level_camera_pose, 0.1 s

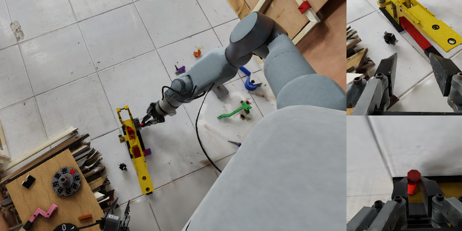R -127 1161 351, -61 75 -26, 39 -1 -92, 16. L -180 1052 31, 16 55 82, 98 4 -22, 40. Camera 1181, 0 95 32, 100 0 0
R468790338439575474539499408016 L455763258516555582598504478040

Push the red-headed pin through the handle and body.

R469791339439575473540500408000 L454761257516556581598502479040
